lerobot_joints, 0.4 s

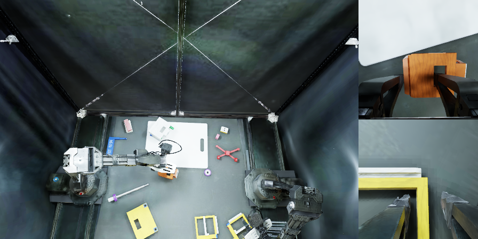R joints 82 12 47 -26 69 160, -150 -360 14, 58 33 -75, 52 -85 3, 25. L joints 11 14 16 1 52 -64, 73 70 66, 4 -11 -99, -29 -95 10, 47. Camera -177 10 1254, 42 -2 -91, 2 -100 3
{"right_j1.pos": 81.7, "right_j2.pos": 11.8, "right_j3.pos": 46.7, "right_j4.pos": -26.1, "right_j5.pos": 68.8, "right_j6.pos": 159.7, "right_grip.pos": 40, "left_j1.pos": 10.9, "left_j2.pos": 13.5, "left_j3.pos": 16.2, "left_j4.pos": 1.3, "left_j5.pos": 52.5, "left_j6.pos": -64.1, "left_grip.pos": 75}

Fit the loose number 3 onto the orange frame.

{"right_j1.pos": 81.4, "right_j2.pos": 11.9, "right_j3.pos": 46.8, "right_j4.pos": -26.2, "right_j5.pos": 68.8, "right_j6.pos": 159.8, "right_grip.pos": 38, "left_j1.pos": 20.9, "left_j2.pos": 18.9, "left_j3.pos": 10.4, "left_j4.pos": 8.0, "left_j5.pos": 51.7, "left_j6.pos": -44.5, "left_grip.pos": 44}
